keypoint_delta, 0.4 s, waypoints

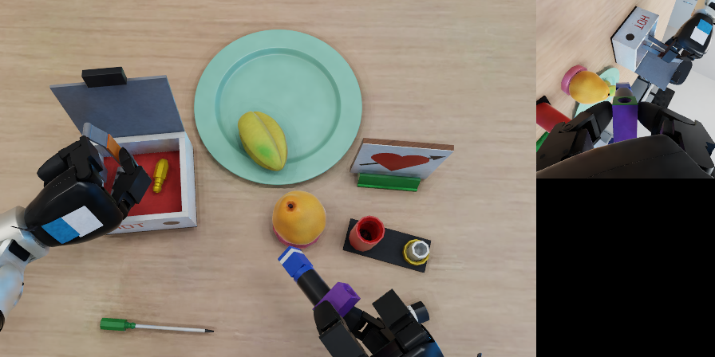R 57 575 18, -57 35 74, -52 -85 0, 23, tips -7 65 133, -8 96 127, -46 39 61. L -209 597 195, -2 46 89, 100 -3 4, 36, tips 4 63 125, 5 108 132, 44 45 57. Camera 728, -2 96 27, 100 2 0

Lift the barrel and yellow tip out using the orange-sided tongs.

R500501499488480500510516500t500500500i500500500 L496534498496501499504499501t500500500i500500500
